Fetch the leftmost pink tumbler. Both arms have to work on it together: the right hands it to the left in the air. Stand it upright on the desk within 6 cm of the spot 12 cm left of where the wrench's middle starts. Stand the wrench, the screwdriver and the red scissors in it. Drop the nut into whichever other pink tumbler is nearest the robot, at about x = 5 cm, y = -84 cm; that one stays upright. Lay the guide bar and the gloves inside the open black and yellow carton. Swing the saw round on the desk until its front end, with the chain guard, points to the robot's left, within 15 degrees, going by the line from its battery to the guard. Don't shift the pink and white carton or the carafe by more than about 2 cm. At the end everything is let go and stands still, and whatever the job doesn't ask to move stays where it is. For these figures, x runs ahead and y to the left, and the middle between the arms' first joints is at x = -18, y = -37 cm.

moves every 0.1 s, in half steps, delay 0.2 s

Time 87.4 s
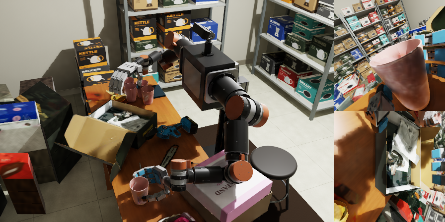C535 R441767702500599484587508549126e490760819 L470812518410516460459500591068e576758498

L501492496487502495529
L501476496487502495527
L502462494489504496520
L500442494485504495519
L499424497482504491512
L496452499488504498505
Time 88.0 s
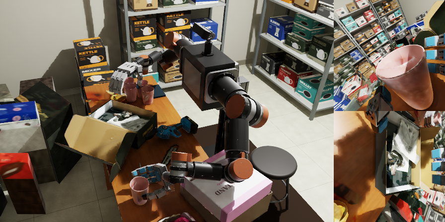C535 R441767702500599484587508549126e490760819 L470806517410517460461512592110e575755496

L496488499
hold
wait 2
L500460500495500496500
L500420500489502494500
L512444543506504502493
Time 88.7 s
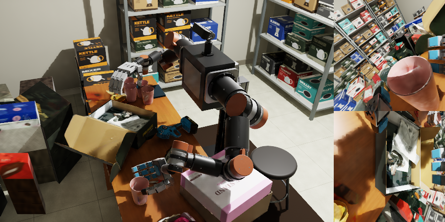C535 R441767702500599484587508549126e490760819 L470796516410517460463520591117e574750493

L528480587526506505493
L540504600531506503488e541502487
L542512607531506503489e540502489
L551518604530504494491
L557518602532502488490
